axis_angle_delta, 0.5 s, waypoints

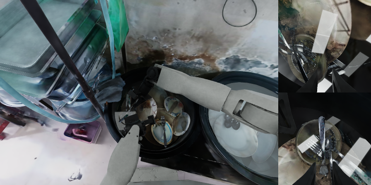R 483 74 819, -45 51 -73, 75 66 1, 24. L 379 82 798, 37 7 -92, -88 -29 -38, 21. Base. Head -3 60. Camera 166 58 1511, 49 -2 -87, -3 -100 0

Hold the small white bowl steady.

right position: -2.4 2.7 -2.5; rotation: 0.57 0.79 -0.22 0.8; gripper: 2.4
left position: 0.0 0.0 0.0; gripper: 2.2
base: 0.0 0.0 0.0
